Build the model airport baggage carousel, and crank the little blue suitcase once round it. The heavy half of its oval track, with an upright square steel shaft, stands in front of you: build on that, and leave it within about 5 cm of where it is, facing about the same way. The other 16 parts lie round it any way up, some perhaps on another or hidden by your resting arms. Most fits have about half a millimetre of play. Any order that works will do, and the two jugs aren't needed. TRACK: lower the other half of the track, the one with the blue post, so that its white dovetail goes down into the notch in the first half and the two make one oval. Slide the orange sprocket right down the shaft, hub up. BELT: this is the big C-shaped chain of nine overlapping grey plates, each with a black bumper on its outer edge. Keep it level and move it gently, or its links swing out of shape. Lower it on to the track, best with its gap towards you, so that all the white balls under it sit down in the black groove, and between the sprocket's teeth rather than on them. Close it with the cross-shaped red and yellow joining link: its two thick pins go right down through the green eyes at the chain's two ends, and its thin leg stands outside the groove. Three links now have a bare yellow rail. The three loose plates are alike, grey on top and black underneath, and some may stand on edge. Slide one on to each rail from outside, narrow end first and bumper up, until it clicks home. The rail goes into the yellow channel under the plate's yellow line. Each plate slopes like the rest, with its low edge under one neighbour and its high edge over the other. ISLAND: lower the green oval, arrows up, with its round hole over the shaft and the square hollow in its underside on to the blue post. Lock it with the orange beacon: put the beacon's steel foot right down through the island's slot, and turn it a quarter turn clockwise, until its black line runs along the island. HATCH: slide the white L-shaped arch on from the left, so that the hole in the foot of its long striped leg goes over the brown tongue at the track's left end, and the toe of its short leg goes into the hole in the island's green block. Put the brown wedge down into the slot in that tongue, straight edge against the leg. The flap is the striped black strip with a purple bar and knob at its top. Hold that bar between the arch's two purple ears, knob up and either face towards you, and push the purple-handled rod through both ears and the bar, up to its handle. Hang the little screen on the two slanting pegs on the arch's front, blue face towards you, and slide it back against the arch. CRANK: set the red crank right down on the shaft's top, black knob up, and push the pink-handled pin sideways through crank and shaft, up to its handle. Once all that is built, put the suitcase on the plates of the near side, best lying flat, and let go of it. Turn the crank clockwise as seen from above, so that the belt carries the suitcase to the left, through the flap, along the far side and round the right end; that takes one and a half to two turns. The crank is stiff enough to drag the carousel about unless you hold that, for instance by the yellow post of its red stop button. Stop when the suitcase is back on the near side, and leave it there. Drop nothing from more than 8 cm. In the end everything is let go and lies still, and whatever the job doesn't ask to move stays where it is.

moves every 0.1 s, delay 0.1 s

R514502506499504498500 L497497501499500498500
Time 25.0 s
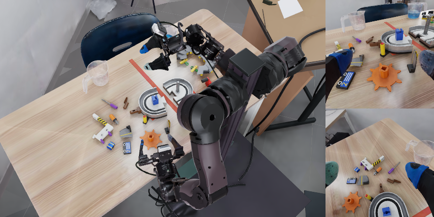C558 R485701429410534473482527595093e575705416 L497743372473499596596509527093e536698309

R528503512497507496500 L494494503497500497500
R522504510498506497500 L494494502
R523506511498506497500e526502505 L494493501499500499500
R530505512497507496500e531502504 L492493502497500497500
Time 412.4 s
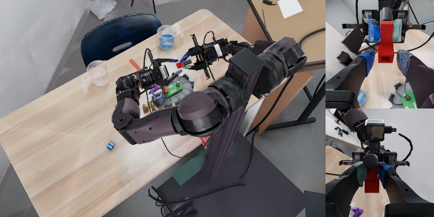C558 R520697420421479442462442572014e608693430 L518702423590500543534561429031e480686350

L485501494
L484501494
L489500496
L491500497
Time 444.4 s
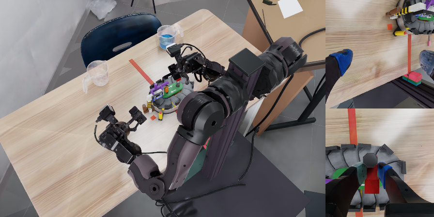C558 R515741447470584546585501553014e579710405 L474735382517574565572445543093e504694311

R501504498
R501504498
R501503498
R501503498
R501502499
hold
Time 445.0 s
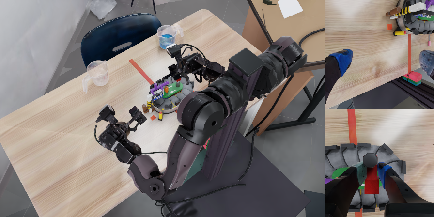C558 R515742447470584545585501553014e580710405 L474735382517574565572445543093e504694311

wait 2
R500502499500499499490
R500502499
R500502499500498500490
R500502498
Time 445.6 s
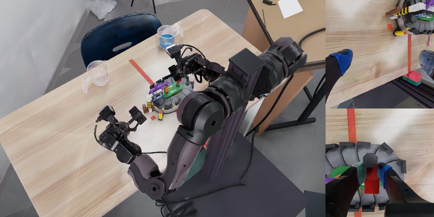C558 R515743447470584545584501555014e580710405 L474735382517574565572445543093e504694311

R501503499
R500504500
R500503500
hold
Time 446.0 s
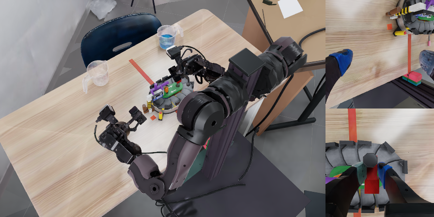C558 R515744446470584545584501555014e580710405 L474735382517574565572445543093e504694311

hold
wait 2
R500501500
R500501500500499500490
R500502500
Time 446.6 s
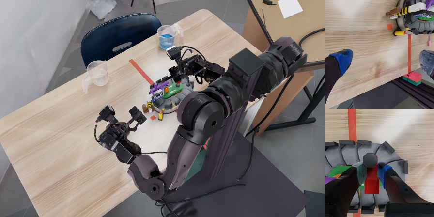C558 R515744446469584544583501555014e580710404 L474735382517574565572445543093e504694311

R500502500
R500502500
R500502500
R500502500500499500490
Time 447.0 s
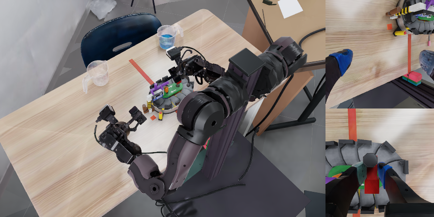C558 R515745446470584544583501556014e580710404 L474735382517574565572445543093e504694311

R500502500
R500503500
R500503500
R500502500
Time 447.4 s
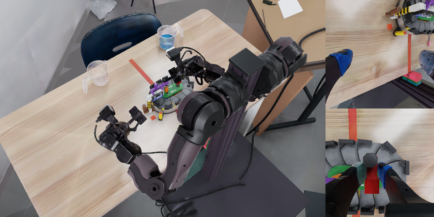C558 R515746446469584544583501556014e581710404 L474735382517574565572445543093e504694311

hold
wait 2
R500503500
R500506500
R500506500
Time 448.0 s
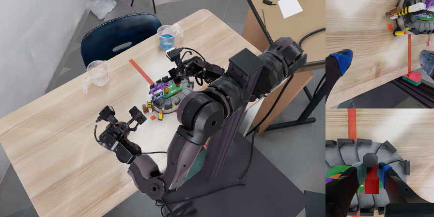C558 R515747446469584544583500557014e581710404 L474735382517574565572445543093e504694311

R500505500
R500504500
R500504500
R501503500
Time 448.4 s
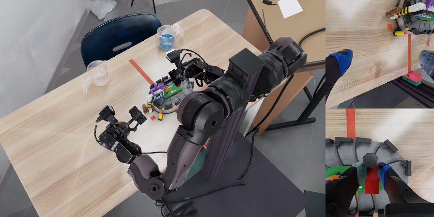C558 R515749446469584544582500557014e581710404 L474735382517574565572445543093e504694311

R500502500
R500502500
R501502501
R501502501
R501502500
R500502500
R500502500
R501502500
R501502500
R501502500
R500502501
R500502500
R501502500
R501502500500500500514
R501502500500499500512
R501502500499500500509
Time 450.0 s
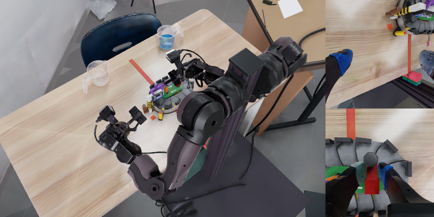C558 R515749446469584544582500557024e581711404 L474735382517574565572445543093e504694311

hold
hold
hold
R503491497
R505483493
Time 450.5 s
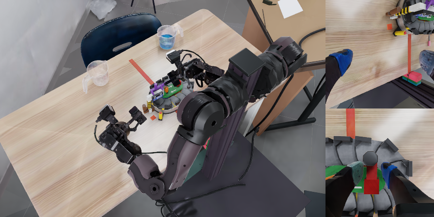C558 R515749445469585543582501557025e581711404 L474735382517574565572445543093e504694311

R507473490
R508468488
R504479493
R500492498
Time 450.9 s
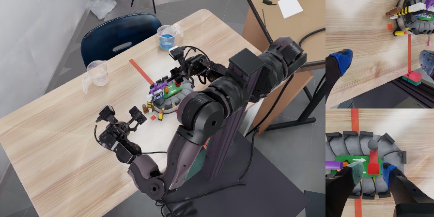C558 R517738442468584543582502557025e583711404 L474735382517574565572445543093e504694311

hold
hold
R514503504501500500509
R527506508501500501509
R536511509501501501505
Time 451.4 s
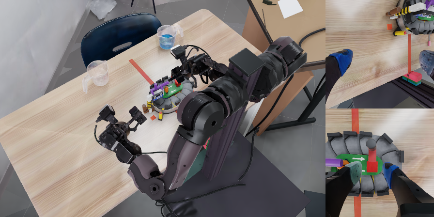C558 R522739443467584544582503557032e587711403 L474735382517574565572445543093e504694311

R538514507501502501500e533501481
R526512502e519501482
R526514496500501500500
R528514496501501502500
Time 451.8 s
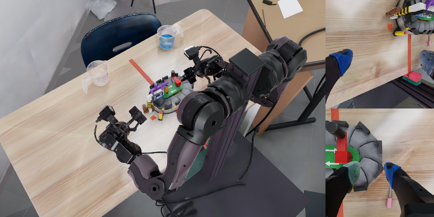C558 R532743445466582546583504556033e598711398 L474735382517574565572445543093e504694311

R532517496
R532518492501502500500
R532517489502502501500e526491471
R529517487501501500500e520491474
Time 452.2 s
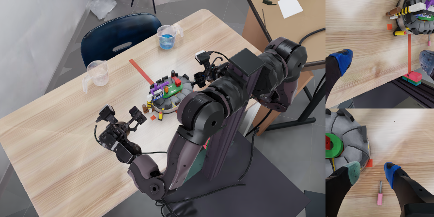C558 R544749444465579550584503554033e608709391 L474735382517574565572445543093e504694311

R527517482501502500500
R526516477501502502500
R526517476500502501500
R522516473501502500500
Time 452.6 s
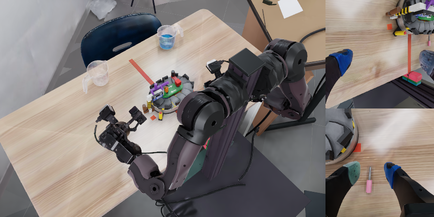C558 R554755438465577554586503552033e615705381 L474735382517574565572445543093e504694311

R516514473502502500500
R514514473500502499500
R511511477500502499500
R506507485
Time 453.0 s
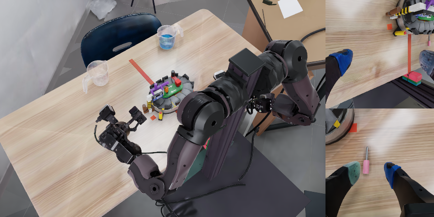C558 R559758430465574558587502550033e618701374 L474735382517574565572445543093e504694311

R502506487
R500504489
R499504488500501501500
R499504489
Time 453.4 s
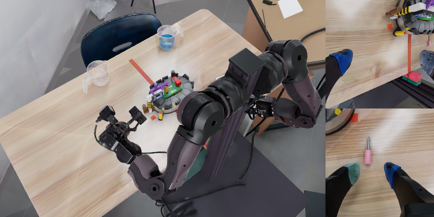C558 R559760426466574558587502549033e618699372 L474735382517574565572445543093e504694311

R500505490
R500504491500500500500
R499503491
R499503492
